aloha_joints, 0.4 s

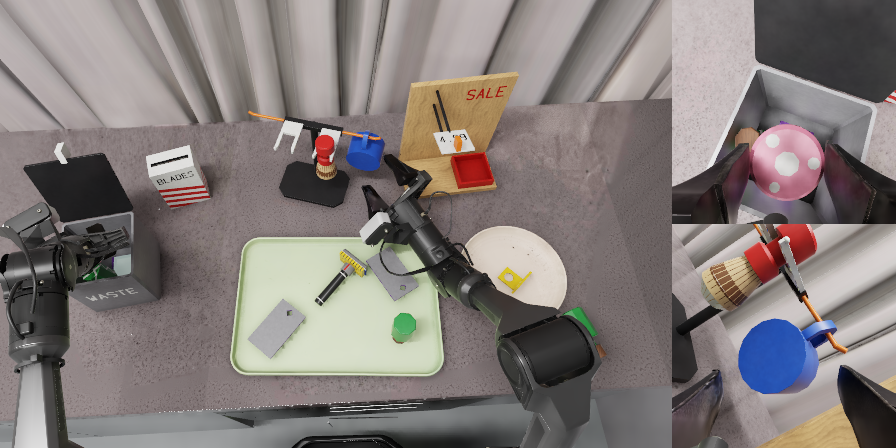R joints 20 109 -56 -14 -54 -50, 494 -89 115, 87 49 6, 20 -47 86, 79. L joints 15 78 -76 8 59 -18, 338 401 161, 50 27 -82, 49 -87 0, 52. Camera 17 -8 848, 46 0 -89, -3 -100 -2
[0.267, 1.354, -1.329, 0.145, 1.030, -0.315, 0.52, 0.343, 1.905, -0.981, -0.239, -0.944, -0.873, 0.79]

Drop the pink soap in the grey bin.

[0.271, 1.370, -1.278, 0.130, 0.946, -0.312, 0.42, 0.343, 1.905, -0.981, -0.239, -0.944, -0.873, 0.81]
